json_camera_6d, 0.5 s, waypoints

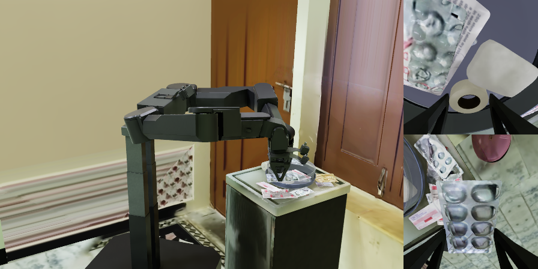R 274 141 1635, 8 93 35, -4 35 -94, 63. L 307 159 1849, -12 94 32, -43 24 -87, 51. Base. Camera 804, 0 -94 -34
{"right": {"position": [0.274, 0.141, 1.635], "rotation": [0.996, -0.063, -0.069, -0.043, 0.350, -0.936], "gripper": 0.063}, "left": {"position": [0.307, 0.159, 1.849], "rotation": [0.896, 0.242, -0.373, -0.428, 0.243, -0.871], "gripper": 0.051}, "base": [0.000, 0.000, 0.000]}

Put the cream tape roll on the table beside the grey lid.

{"right": {"position": [0.273, 0.141, 1.635], "rotation": [0.996, -0.062, -0.069, -0.042, 0.350, -0.936], "gripper": 0.058}, "left": {"position": [0.308, 0.161, 1.849], "rotation": [0.894, 0.241, -0.378, -0.432, 0.239, -0.870], "gripper": 0.042}, "base": [0.000, 0.000, 0.000]}
